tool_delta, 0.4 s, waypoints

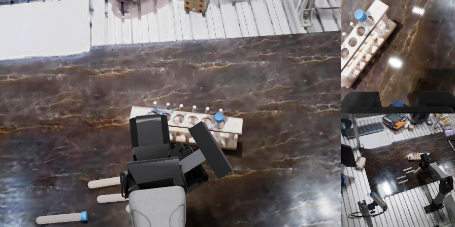R -8 714 255, 29 87 39, 50 21 -84, 15. Camera 805, 0 86 50, 100 0 0

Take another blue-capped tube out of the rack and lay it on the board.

R448512511484469524485
